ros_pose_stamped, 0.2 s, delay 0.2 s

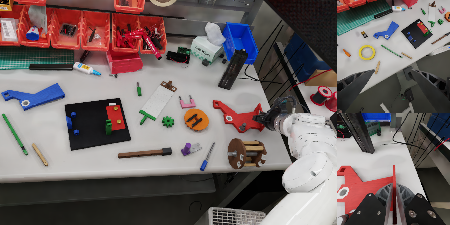R 635 -530 33, 70 3 -71, 4 -100 0, 6. L 382 382 251, 25 -22 -94, -35 -93 12, 82. Camera -15 -8 858, 60 -15 -79, 0 -98 18
right_pose: {position: {x: 0.6346, y: -0.5298, z: 0.0333}, orientation: {x: -0.924, y: -0.019, z: -0.381, w: 0.008}}
right_gripper: {position: 0.0060}
left_pose: {position: {x: 0.3823, y: 0.3821, z: 0.2511}, orientation: {x: 0.972, y: -0.166, z: 0.145, w: 0.086}}
left_gripper: {position: 0.0824}

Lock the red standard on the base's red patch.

right_pose: {position: {x: 0.6352, y: -0.5295, z: 0.0438}, orientation: {x: -0.924, y: -0.019, z: -0.381, w: 0.008}}
right_gripper: {position: 0.0000}
left_pose: {position: {x: 0.3853, y: 0.3646, z: 0.2502}, orientation: {x: 0.967, y: -0.190, z: 0.149, w: 0.076}}
